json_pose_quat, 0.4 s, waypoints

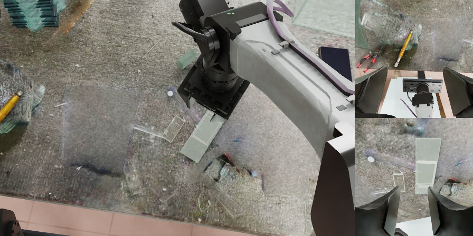R 285 -58 66, 17 -6 -98, -42 -91 -1, 43. L 272 278 296, 43 1 -90, 1 -100 -1, 87. Camera 1 2 699, 38 -2 -93, 13 -99 8
{"right": {"position": [0.285, -0.058, 0.066], "rotation": [0.013, 0.972, -0.217, 0.091], "gripper": 0.043}, "left": {"position": [0.272, 0.278, 0.296], "rotation": [0.005, -0.976, -0.006, -0.220], "gripper": 0.087}}

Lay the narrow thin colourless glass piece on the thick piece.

{"right": {"position": [0.268, -0.019, 0.069], "rotation": [0.017, 0.973, -0.213, 0.085], "gripper": 0.039}}
